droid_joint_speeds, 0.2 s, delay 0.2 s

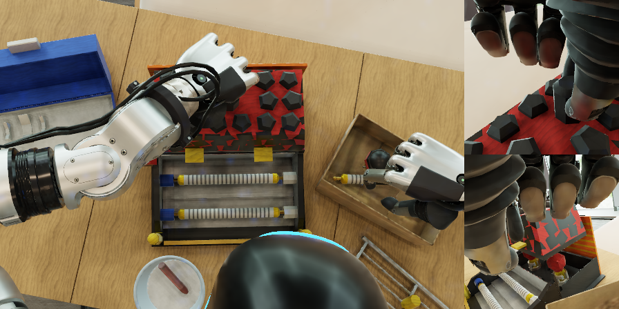R joints -53 -73 1 26 17 -68 68, 244 -159 201, -23 44 -87, -57 -78 -24, 19, tips -10 -90 135, -11 -120 136, 0 -89 87, 13 -92 84, 29 -94 79. L joints -76 54 -45 -22 21 32 -27, 324 39 215, 0 -13 -99, 84 -54 7, 23, tips -7 87 142, -9 122 145, 3 86 87, 16 91 87, 32 92 84. Camera 149 27 879, 16 0 -99, 18 -98 3

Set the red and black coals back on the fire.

[0.00, 0.00, 0.00, 0.00, 0.00, 0.00, 0.00, 0.74, 0.000, 0.000, 0.000, 0.000, 0.000, 0.000, 0.000, 0.000, 0.000, 0.000, 0.000, 0.000, 0.000, 0.000, 0.000, 0.01, -0.04, -0.06, 0.12, 0.03, -0.07, 0.09, 1.00, 0.000, 0.000, 0.000, 0.000, 0.000, 0.000, 0.000, 0.000, 0.000, 0.000, 0.000, 0.000, 0.000, 0.000, 0.000]
